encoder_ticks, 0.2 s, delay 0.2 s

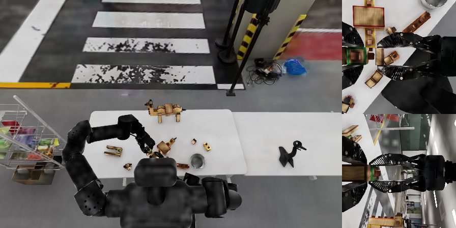R joints -12 -36 75 -92 -17 -31 -28, 338 47 208, 77 64 -1, 64 -77 0, 31. L joints -98 37 -119 -102 16 5 -59, 378 79 220, -22 -18 -96, -64 77 0, 31. Camera -94 -38 1429, 53 -4 -85, -4 -100 2
1914,1638,2898,1003,1859,1700,1728,31,930,2473,696,893,2234,2107,1372,31

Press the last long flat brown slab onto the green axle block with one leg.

1911,1636,2898,1000,1856,1704,1728,16,930,2473,696,893,2234,2107,1372,17
